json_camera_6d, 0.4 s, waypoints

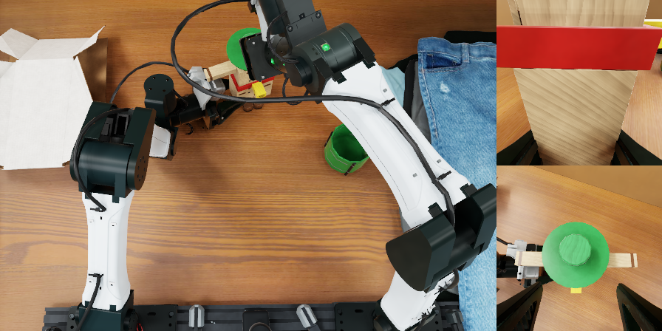R 31 -202 717, -24 -32 92, 93 -35 12, 62. L -23 -161 929, 91 -33 25, 39 88 -28, 46. Camera 866, 2 -32 -95
{"right": {"position": [0.031, -0.202, 0.717], "rotation": [-0.278, -0.882, -0.382, 0.931, -0.345, 0.120], "gripper": 0.062}, "left": {"position": [-0.023, -0.161, 0.929], "rotation": [0.124, -0.351, -0.928, 0.395, 0.876, -0.278], "gripper": 0.046}}

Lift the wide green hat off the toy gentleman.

{"right": {"position": [0.013, -0.231, 0.734], "rotation": [-0.249, -0.865, -0.435, 0.934, -0.334, 0.129], "gripper": 0.062}, "left": {"position": [-0.023, -0.161, 0.929], "rotation": [0.124, -0.351, -0.928, 0.395, 0.876, -0.278], "gripper": 0.035}}
